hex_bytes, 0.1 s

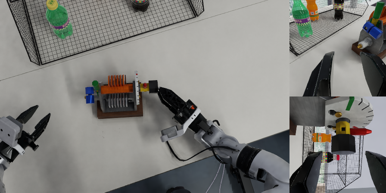R 42 809 278, -75 -12 65, 2 -99 -16, 55. L -250 792 220, 53 20 82, 84 0 -54, 33. Camera 917, 0 95 31, 100 0 0

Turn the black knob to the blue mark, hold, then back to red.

8027FB83B80080080050B800800800800800800997
